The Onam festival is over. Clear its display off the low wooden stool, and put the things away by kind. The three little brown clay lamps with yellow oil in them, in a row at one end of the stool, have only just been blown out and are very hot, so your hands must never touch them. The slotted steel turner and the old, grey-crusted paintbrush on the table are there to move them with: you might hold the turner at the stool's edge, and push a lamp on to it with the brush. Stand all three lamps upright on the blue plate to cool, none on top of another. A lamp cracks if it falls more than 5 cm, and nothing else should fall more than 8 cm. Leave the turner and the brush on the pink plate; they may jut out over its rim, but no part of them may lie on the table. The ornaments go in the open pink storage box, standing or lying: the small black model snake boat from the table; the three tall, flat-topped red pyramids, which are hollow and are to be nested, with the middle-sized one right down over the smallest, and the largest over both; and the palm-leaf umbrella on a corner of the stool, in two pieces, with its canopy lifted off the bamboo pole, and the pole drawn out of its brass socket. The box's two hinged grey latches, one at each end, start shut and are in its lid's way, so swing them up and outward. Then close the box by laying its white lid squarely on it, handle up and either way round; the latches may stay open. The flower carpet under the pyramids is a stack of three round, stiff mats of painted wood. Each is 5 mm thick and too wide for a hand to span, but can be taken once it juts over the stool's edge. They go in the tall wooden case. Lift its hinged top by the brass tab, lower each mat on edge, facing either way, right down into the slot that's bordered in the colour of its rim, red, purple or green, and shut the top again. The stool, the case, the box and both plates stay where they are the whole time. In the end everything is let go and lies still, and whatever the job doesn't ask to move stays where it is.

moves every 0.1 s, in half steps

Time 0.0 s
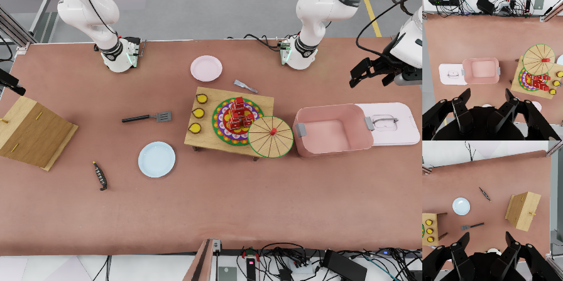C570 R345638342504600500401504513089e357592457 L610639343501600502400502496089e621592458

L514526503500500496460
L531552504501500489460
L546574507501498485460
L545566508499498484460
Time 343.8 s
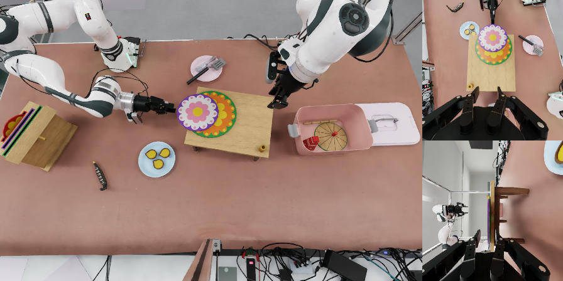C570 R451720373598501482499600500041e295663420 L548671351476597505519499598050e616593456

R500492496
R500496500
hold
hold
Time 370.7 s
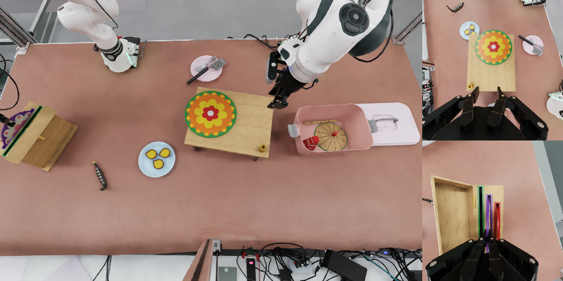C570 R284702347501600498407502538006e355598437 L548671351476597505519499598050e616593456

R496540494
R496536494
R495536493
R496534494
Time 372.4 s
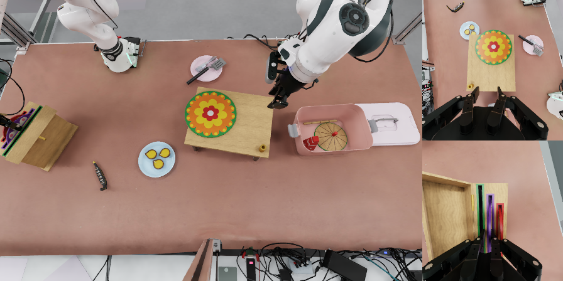C570 R285708346502600500408502539018e356601432 L548671351476597505519499598050e616593456

R489488504
R491490505
R496492505
R500496504
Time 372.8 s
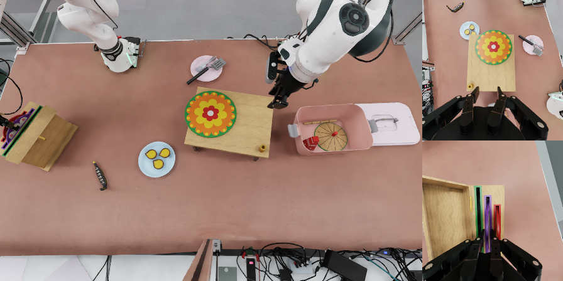C570 R283707345502600499408502539018e356601432 L548671351476597505519499598050e616593456

R505498504
R505498504
R503498504
hold
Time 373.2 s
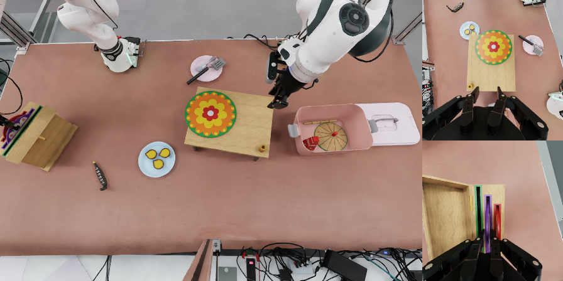C570 R284707346502600500408502539018e356601432 L548671351476597505519499598050e616593456

hold
hold
R501450503500500500522
R502402501500500500522
R527368504496500494522
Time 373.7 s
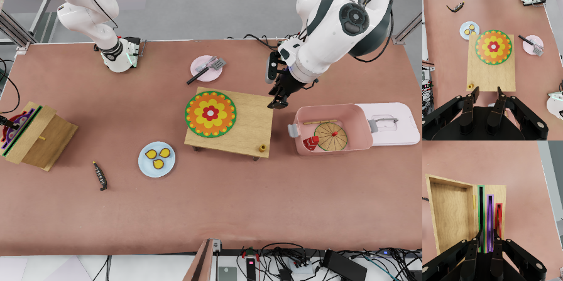C570 R285701346502600502407501537036e356600434 L548671351476597505519499598050e616593456

R539350510492502489510
R580364519490502475500
R616382523488500465500
R637396525488500461500
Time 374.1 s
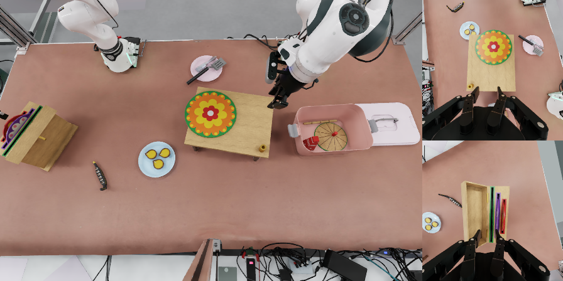C570 R294681348512599499407511536040e351595446 L548671351476597505519499598050e616593456

R646402524488500461500
R639420521489500463500
R628436520488498465500
R617454519489498468500
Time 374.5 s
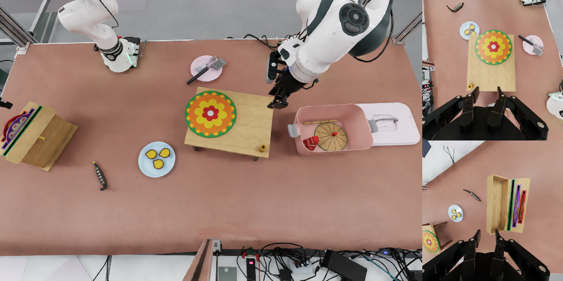C570 R309669350527596496410527534040e346593459 L548671351476597505519499598050e616593456

R617474519491500469500
R623484518492500467500e469502572
R622490515492500467500e474502567
R624502514490502466500
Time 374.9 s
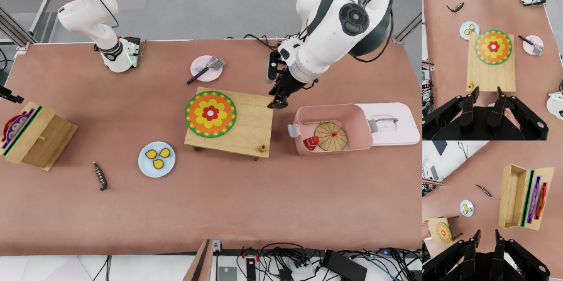C570 R322665353538592494412538530040e342593467 L548671351476597505519499598050e616593456

R622512515490502466500
R622518515488504465500
R619528511488506465500
R617532510487506467500
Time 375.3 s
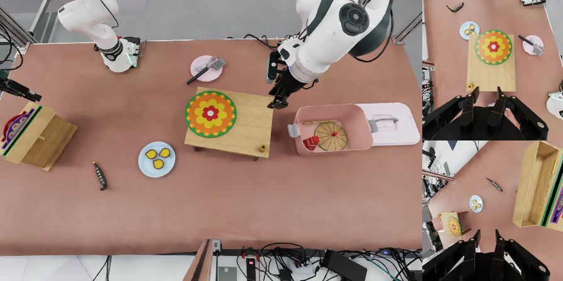C570 R338669357551586494418551527040e339594473 L548671351476597505519499598050e616593456

R616536512487506467500
R597528507489506472500
R597528507489506472500
R599528506487504472500
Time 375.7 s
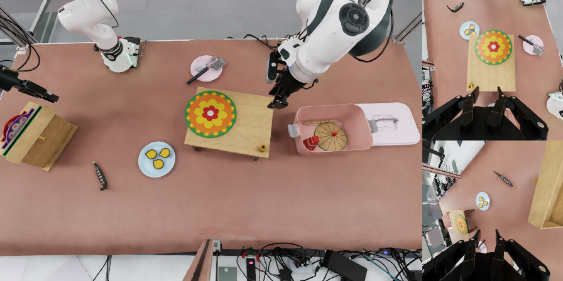C570 R349675359560580492424560526040e337594477 L548671351476597505519499598050e616593456

R608532506486504469500
R593526505486504473500
R592528507488504474500
R594528508486506473500e485508526
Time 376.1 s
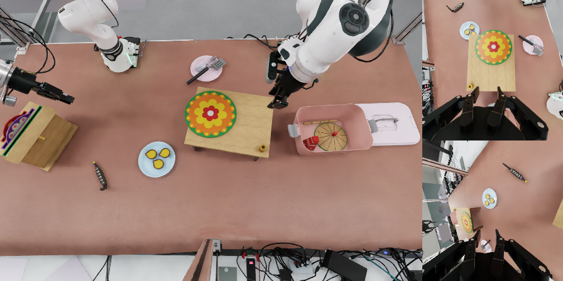C570 R361680361568573491430568523040e335595479 L548671351476597505519499598050e616593456

R602532510487506472500
R585528508490506475500
R585530508490506475500
R588528507488506474500
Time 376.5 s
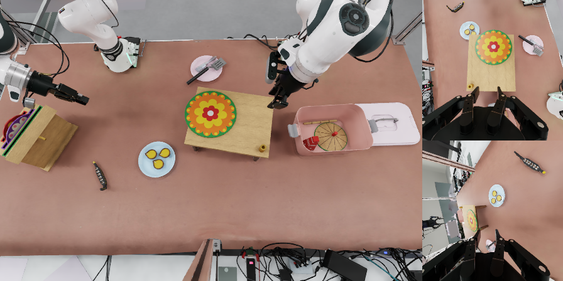C570 R372685362575565489438576520040e334595479 L548671351476597505519499598050e616593456

R596532509489506472500
R579528507491508478500
R580530510492508476500
R581532508491508473500
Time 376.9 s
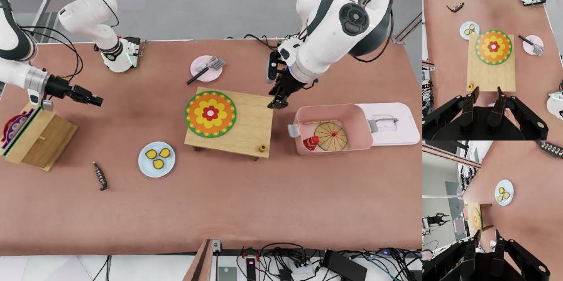C570 R384690364582557488445582516040e333596477 L548671351476597505519499598050e616593456

R589536510490508471500
R572534508493508479500
R571540510494510479500
R573542506494510479500
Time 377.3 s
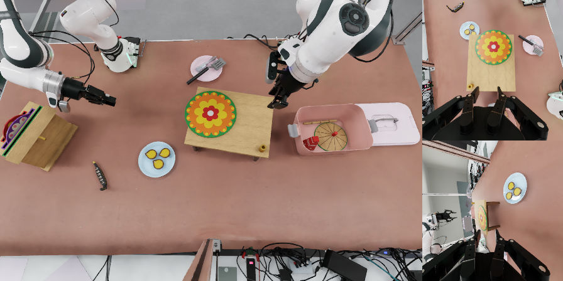C570 R396693366588545487456589512040e331596474 L548671351476597505519499598050e616593456

R579548507494510479500
R562550506496508485500
R562560506497508488500
R564564502497508488500
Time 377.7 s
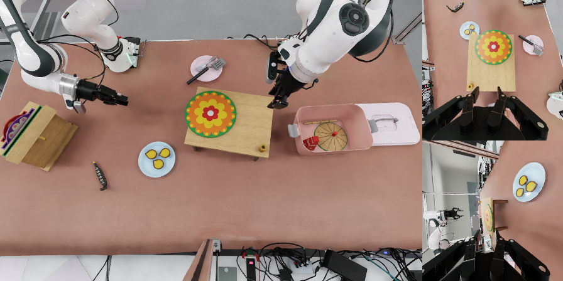C570 R407696369593533485468594509041e331596468 L548671351476597505519499598050e616593456

R573570505498508486500e596482409
R557566506500506491500e602482418
R557572506499506493500
R560574505500506491500
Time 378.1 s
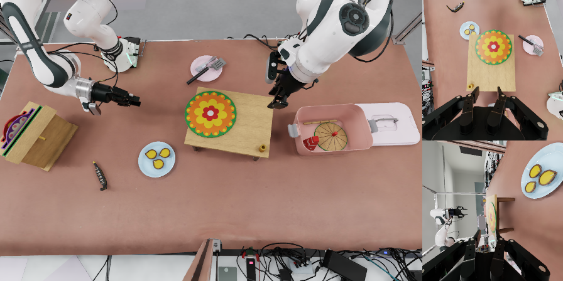C570 R417700371596524484477597507041e339594459 L548671351476597505519499598050e616593456

R569578505497506488500
R550580502497506496500
R550594502497504501500
R555594500496506498500
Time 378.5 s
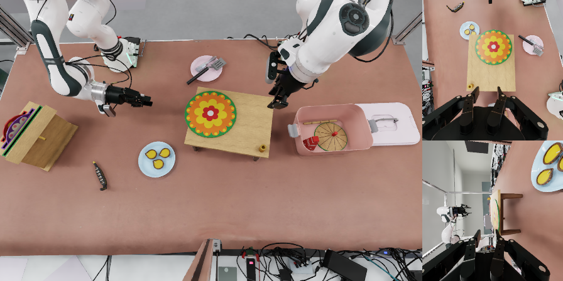C570 R430705373598511484490599504041e368596447 L548671351476597505519499598050e616593456

R565586498495506493500
R548580497497506496500
R548576492499506497500
R553566483497508496500
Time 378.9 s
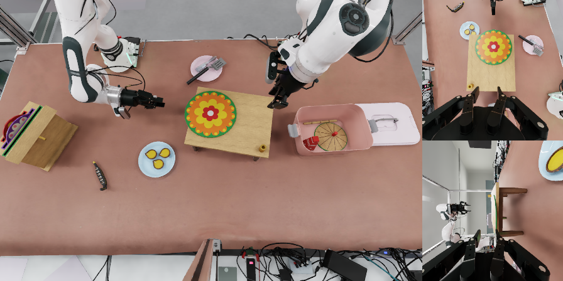C570 R441712376599504485496600502041e389604440 L548671351476597505519499598050e616593456

R561556481496508494500
R548550483497508496500
R541546480498508499500
R532538476499508502500
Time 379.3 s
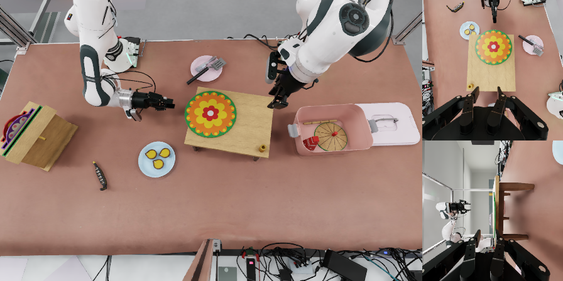C570 R451716376599499485501600500041e397609437 L548671351476597505519499598050e616593456

R527532473499510502500e520518487
R522528473501510503500e513514491
R517530475502510505500
R510534474501510507500
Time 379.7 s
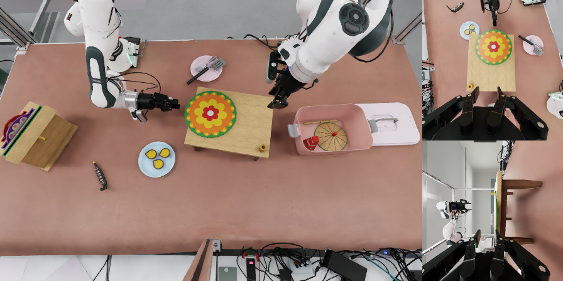C570 R457715375599497486503600499041e398610437 L548671351476597505519499598050e616593456

R506538474503512508500
R506538474503512508500
R505540476505512509500
R507542477505510509500
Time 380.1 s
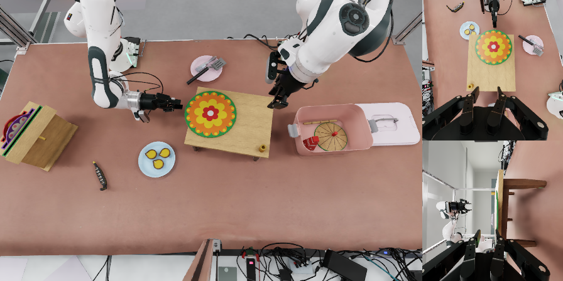C570 R460715375599496486504600498041e399610437 L548671351476597505519499598050e616593456

R502542477505510509500
R497542479505510509500
R491542478505512509500
R488542479505512509500
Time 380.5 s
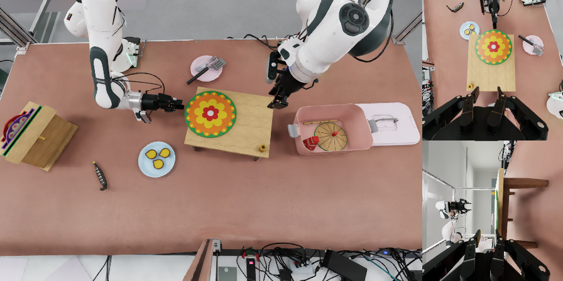C570 R462715374599496486504600498041e400611437 L548671351476597505519499598050e616593456

R488540479505512509500
R487538480505510509500
R489534486505508509500
R493522492504506506500
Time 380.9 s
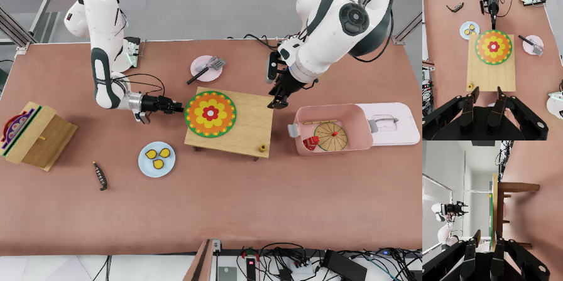C570 R460719372598499482500600499041e401612437 L548671351476597505519499598050e616593456

R496510494
hold
hold
R500496500
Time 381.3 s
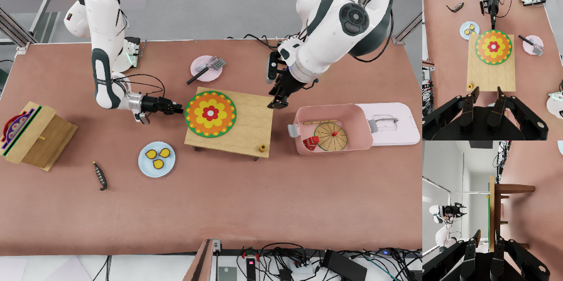C570 R460720372598501481499600500041e401612437 L548671351476597505519499598050e616593456

R502496501
R502496501
R502496501
R502496501
R502496501
R502496501
R502496501
R501496503
R499496502
R499496502
R498496499
R498496499
R498496499
R498496499
R514496498
R527496495
R536498495
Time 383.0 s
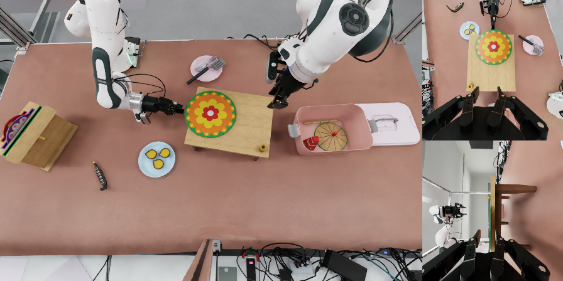C570 R462720371598501481499600500041e401612437 L548671351476597505519499598050e616593456

R532500498
R530502499
R524502496
R522504495
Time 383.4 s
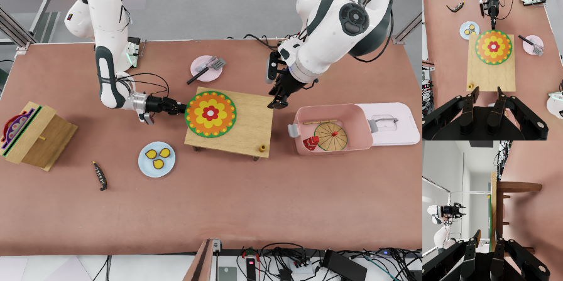C570 R466719371598501481499600500041e402612438 L548671351476597505519499598050e616593456

R522504495
R522504495
R523506498
R519506498
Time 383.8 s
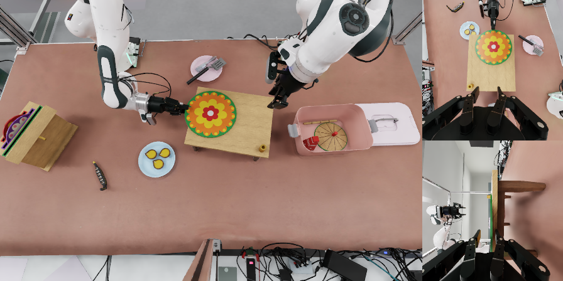C570 R468719370598500481500600500041e403612439 L548671351476597505519499598050e616593456

R513508500
R507508499
R504508500
R503508499
R503508499
R503508499
R503508499
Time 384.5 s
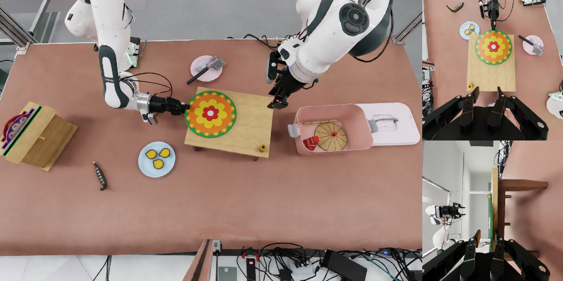C570 R470719370598500481500600500041e403612439 L548671351476597505519499598050e616593456

R501508498
R499508497
R497506496
R497506496
R499506497
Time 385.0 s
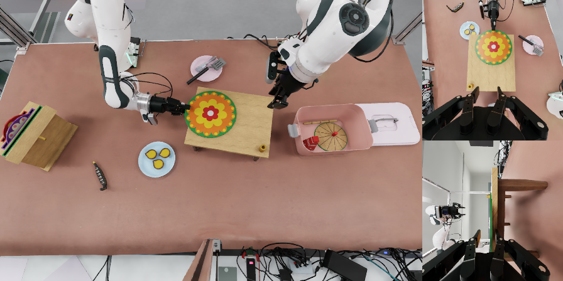C570 R470719370598500481500600500041e403612439 L548671351476597505519499598050e616593456

R499506497
R500506500
hold
hold
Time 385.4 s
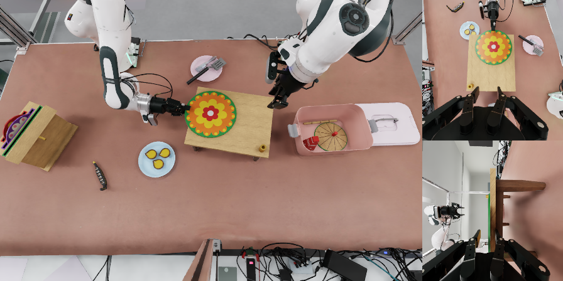C570 R470720370598501481499600500041e404613438 L548671351476597505519499598050e616593456

hold
R499496502
R499494502
R499494502
R499494502
R499496502
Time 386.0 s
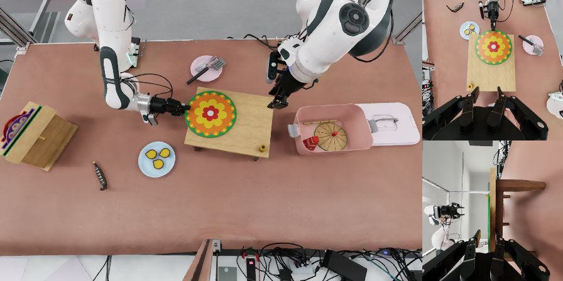C570 R470720370598501481499600500041e404613438 L548671351476597505519499598050e616593456

hold
hold
hold
hold
R497500501501500498460
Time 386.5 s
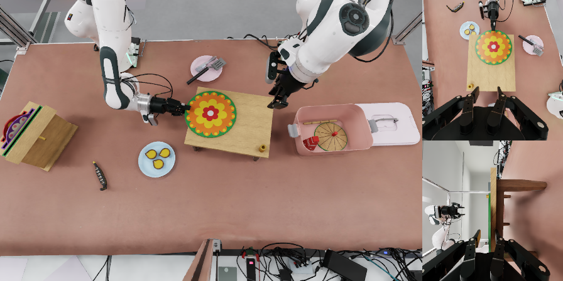C570 R470720370598500481500600500040e404613438 L548671351476597505519499598050e616593456

R499500502501500498460
R499500502500500500461
R499502502500500500476
R499502502500500500492
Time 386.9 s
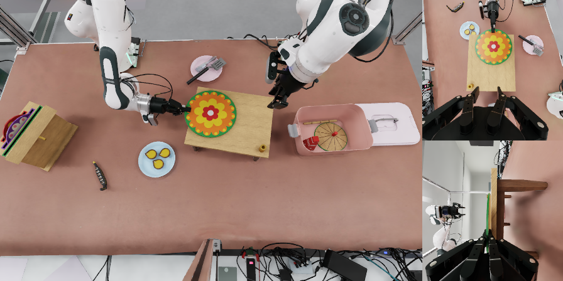C570 R470719370598500481500600500006e404613438 L548671351476597505519499598050e616593456

R499502502500500500494
R499502502500500500494
R499502502500500500494
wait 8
R492478503
R485456504
R455432500503500508494
R428410498505500513494
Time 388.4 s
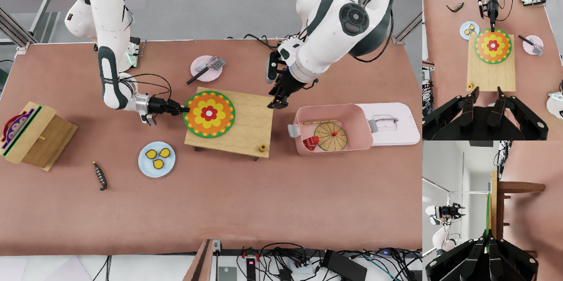C570 R467719369598502481498600500006e401611439 L548671351476597505519499598050e616593456

R396388494507500521494
R374376494510502525494
R405392503508502515494
R403390508509504513494
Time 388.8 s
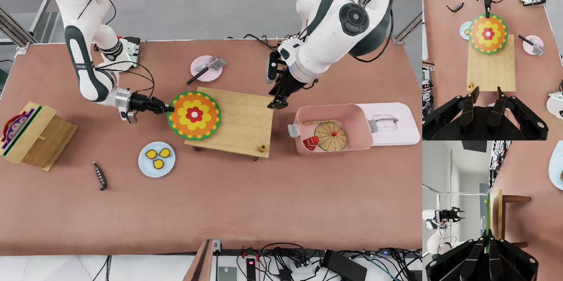C570 R451708365597517481484599504006e379599446 L548671351476597505519499598050e616593456

R398398513510500516494
R383400507511498523494
R369382494509502522494
R402394492503504512494e310502597
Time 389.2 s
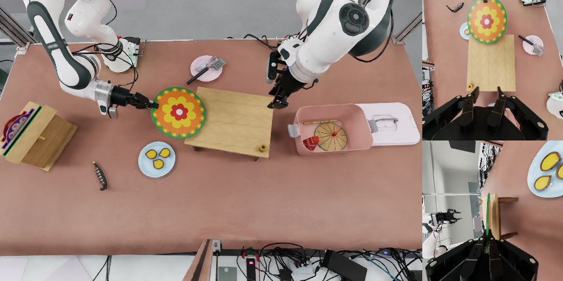C570 R435700364593533484469594512006e353593456 L548671351476597505519499598050e616593456

R398390490499504511494e341514607
R394398495500502518494
R376404489505502527494
R364394478503504530494
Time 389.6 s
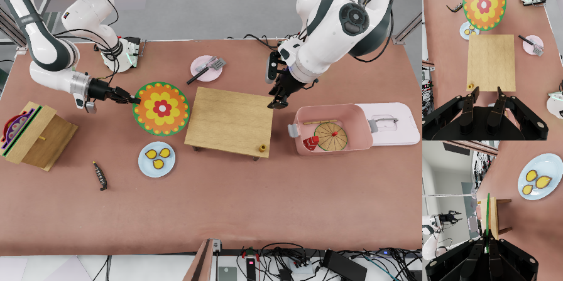C570 R419689364589543487459590516006e336594468 L548671351476597505519499598050e616593456

R359384469501506530494
R398404472497506521494
R400404473498506521494
R392410476501504525494
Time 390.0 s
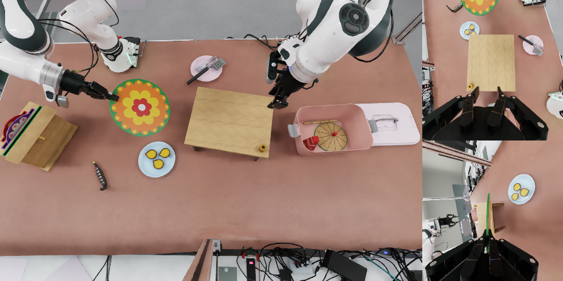C570 R402679362583554486449584519006e332596480 L548671351476597505519499598050e616593456

R373402474503504530494
R357390468504504533494
R393408472499504524494
R391410473501504525494
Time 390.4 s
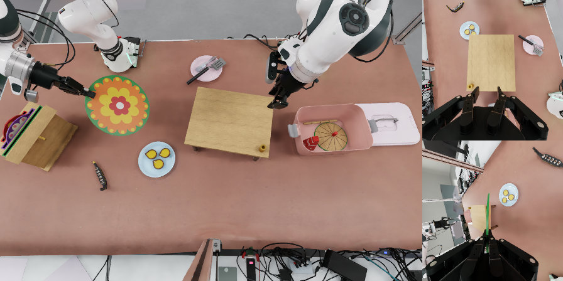C570 R385668359576564488439576522006e334596483 L548671351476597505519499598050e616593456

R383414474501504530494
R365406472505506536494
R348398464506508538494
R383422465503506530494
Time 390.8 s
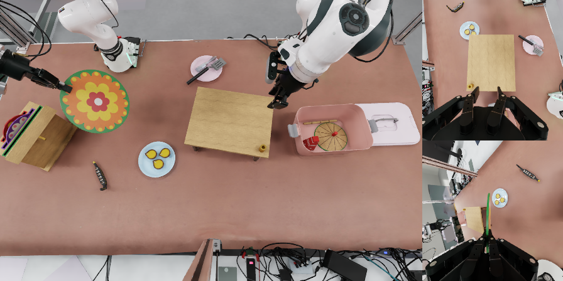C570 R370657358567573489430567525006e335596484 L548671351476597505519499598050e616593456

R379428461504506533494
R371432459507506537494
R352422457507508541494
R380434459506508534494
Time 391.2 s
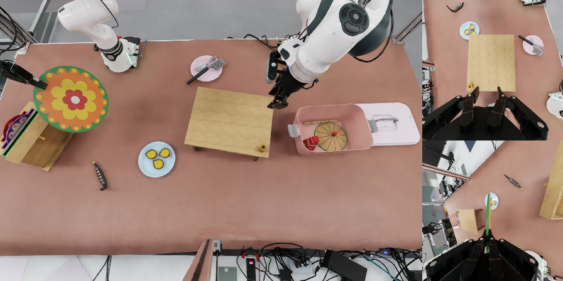C570 R357650357559580491424559527006e337595480 L548671351476597505519499598050e616593456

R375428459505508536494e543486425
R367424462506508538494
R346414460506508543494
R374430466503506535494
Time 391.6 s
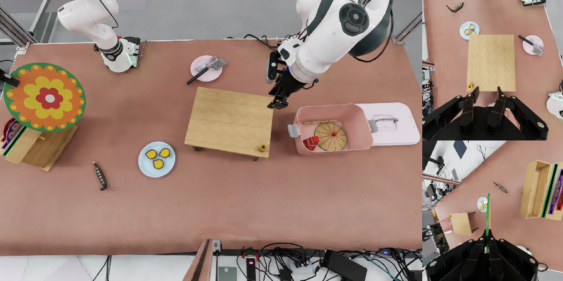C570 R339640353547588492417547531006e342593470 L548671351476597505519499598050e616593456

R369426463504504538494
R376436466505504536494
R373436469506502538494
R373436469504504538494
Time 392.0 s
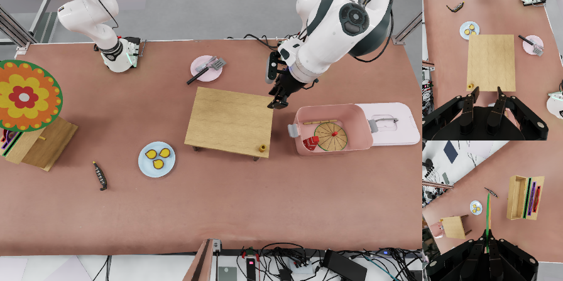C570 R325633351537593494413536534006e347593459 L548671351476597505519499598050e616593456

R402448472502502532494
R405454471503502530494
R405460471501502530494
R400462473501504530494
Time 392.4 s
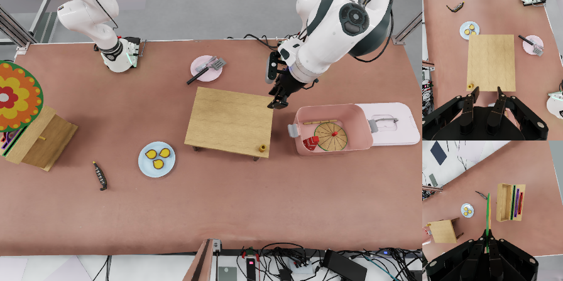C570 R313630348526597497410525536006e350595448 L548671351476597505519499598050e616593456

R392480474500504531494
R394498475502504532494
R398510477503502530494
R400524478502502532494
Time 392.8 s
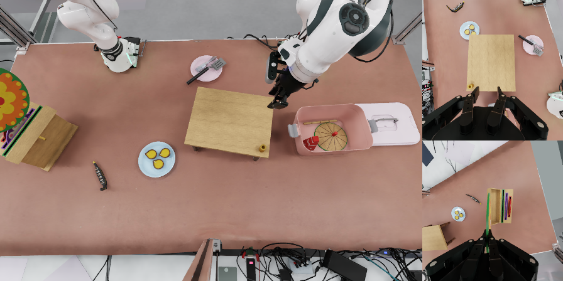C570 R302633346517599499409516538006e351598440 L548671351476597505519499598050e616593456

R397532479499502533494
R409528482500502531494
R432530489499500524494
R451530496498500519494
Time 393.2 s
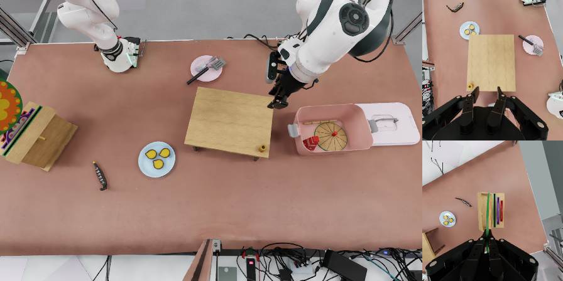C570 R293641344508600502408507539006e352599436 L548671351476597505519499598050e616593456

R463530498497498516494
R474530498496498513494
R482524500493498510494
R486516502493498510494
